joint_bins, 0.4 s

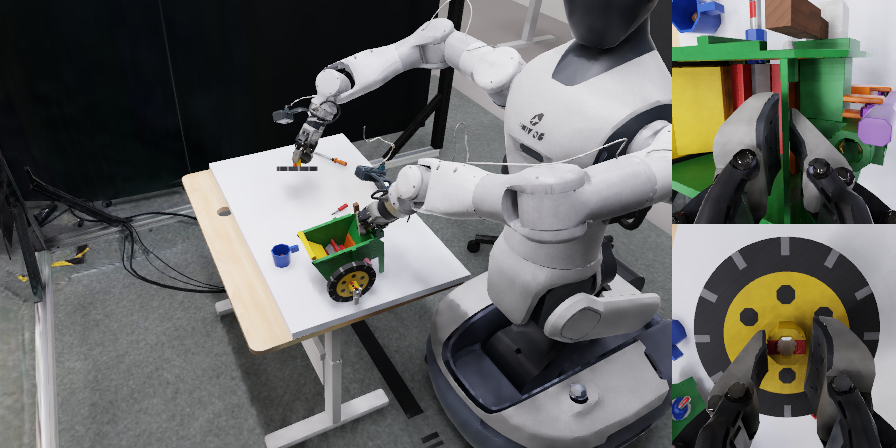R joints -48 4 27 -79 47 18 37, 421 -590 115, 55 10 -83, -66 -56 -51, 23. L joints 1 -91 21 -84 22 2 -32, 406 -195 146, 30 -56 -77, -93 1 -37, 4. Camera 880 695 971, -32 -71 -63, -91 41 0

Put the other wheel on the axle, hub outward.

125 129 117 126 158 89 134 0 130 142 127 121 137 114 140 0
